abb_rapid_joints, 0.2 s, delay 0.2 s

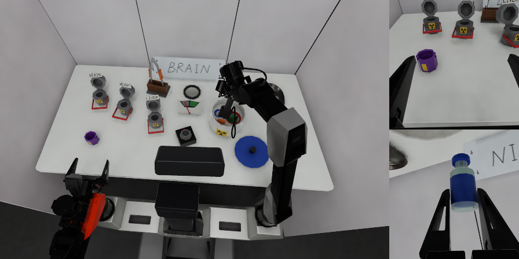R joints 29 115 -109 48 -20 -137, 427 -160 219, 61 -3 -79, 25 96 15, 27. L joints -1 1 2 -1 3 1, 126 342 137, 100 -1 -2, -1 -100 -4, 103. Camera -125 -22 899, 48 0 -88, 3 -100 2
T_ROB_R: MoveAbsJ [28.6,114.6,-108.6,48.2,-19.8,-137.5], vmax, fine, tool0;
T_ROB_R: g_MoveTo 27.0;
T_ROB_L: MoveAbsJ [-0.5,0.8,1.9,-0.8,2.6,1.3], vmax, fine, tool0;
T_ROB_L: g_MoveTo 103.0;

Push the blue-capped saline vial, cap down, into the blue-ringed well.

T_ROB_R: MoveAbsJ [31.2,118.3,-99.6,43.8,-17.4,-146.7], vmax, fine, tool0;
T_ROB_R: g_MoveTo 0.0;
